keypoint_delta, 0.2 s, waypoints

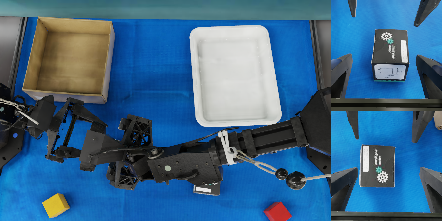R -117 698 133, -50 81 32, 26 -22 94, 70. L -172 723 152, 91 35 -24, -25 0 -97, 70. Camera 801, -1 95 30, 100 1 0

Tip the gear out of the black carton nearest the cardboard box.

R500499500500501499499501499 L502502499499499499500499499
